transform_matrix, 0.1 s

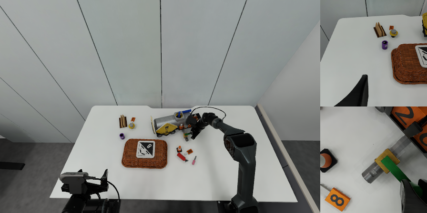R 439 -171 69, 14 29 -95, 89 -46 -1, 13. L 110 316 311, 86 4 -52, 2 -100 -5, 100. Camera -60 24 955, 63 2 -77, 1 -100 -2
right matrix: 0.437 0.889 0.138 0.439 0.841 -0.458 0.288 -0.171 0.319 -0.010 -0.948 0.069; gripper: 0.013
left matrix: 0.517 0.017 0.856 0.110 -0.030 -0.999 0.038 0.316 0.855 -0.045 -0.516 0.311; gripper: 0.100

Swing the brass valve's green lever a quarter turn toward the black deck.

right matrix: 0.436 0.890 0.138 0.439 0.839 -0.457 0.296 -0.170 0.326 -0.013 -0.945 0.069; gripper: 0.026
left matrix: 0.517 0.017 0.856 0.110 -0.029 -0.999 0.037 0.315 0.855 -0.044 -0.516 0.311
